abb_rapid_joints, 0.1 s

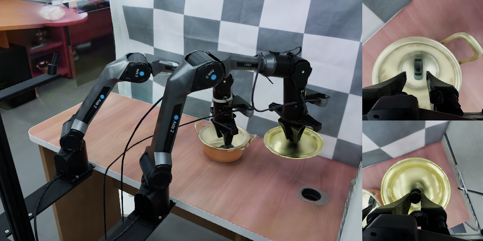R joints -40 108 -92 2 68 -17, 337 -400 143, 18 -9 -98, -35 -94 2, 23. L joints -47 129 -107 3 67 -10, 348 -179 55, 10 -7 -99, -59 -81 0, 47. Camera -562 -602 666, 73 48 -48, 55 -83 1
T_ROB_R: MoveAbsJ [-40.2,108.1,-91.8,2.1,68.2,-16.6], vmax, fine, tool0;
T_ROB_R: g_MoveTo 22.7;
T_ROB_L: MoveAbsJ [-46.9,128.9,-107.3,3.1,67.0,-10.2], vmax, fine, tool0;
T_ROB_L: g_MoveTo 47.3;

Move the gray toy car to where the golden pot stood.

T_ROB_R: g_MoveTo 8.6;
T_ROB_L: MoveAbsJ [-47.1,131.7,-108.0,3.1,65.3,-9.9], vmax, fine, tool0;
T_ROB_L: g_MoveTo 46.4;
